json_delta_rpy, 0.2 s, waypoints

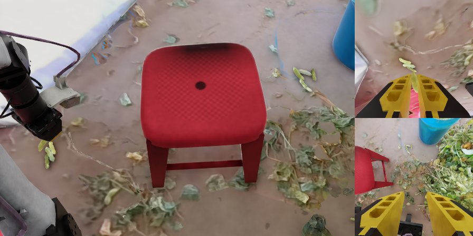R 325 -260 361, 43 6 -90, 12 -99 -1, 42. L 236 421 93, -4 1 -100, -37 -93 0, 11. Camera -24 7 687, 51 19 -84, 25 -97 -6

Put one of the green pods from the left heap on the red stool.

{"right": {"position": {"x": 30.3, "y": 10.6, "z": -25.2}, "rotation": {"roll": -0.9, "pitch": -0.4, "yaw": 4.3}, "grip": 0.43}, "left": {"position": {"x": 9.3, "y": -13.4, "z": 45.0}, "rotation": {"roll": -0.5, "pitch": -2.0, "yaw": -3.8}, "grip": 0.08}}
